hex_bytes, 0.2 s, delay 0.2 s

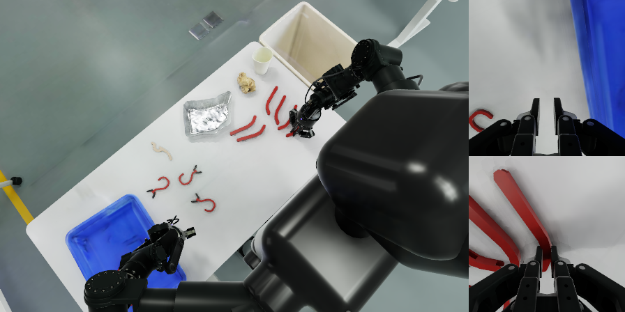R 240 1104 401, -18 98 -11, 55 1 -83, 13. L -185 1031 -8, 0 100 0, -94 0 -35, 19. Camera 1121, 0 96 26, 100 0 0

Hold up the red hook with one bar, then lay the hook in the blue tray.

800800800800800800FFF7A778E86F7FA80A9DAC7D
